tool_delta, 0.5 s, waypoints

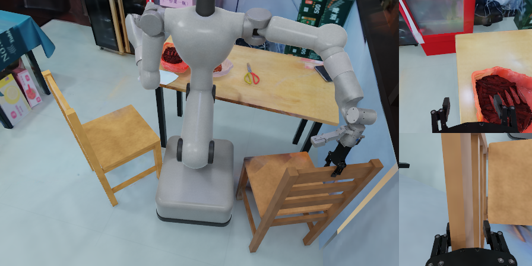R 569 945 678, -16 96 -24, -14 22 97, 48. L -246 900 1659, 28 60 75, 94 -3 -34, 71. Camera 1073, 2 74 67, 100 -3 0

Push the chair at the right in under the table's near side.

R514544498494501504497
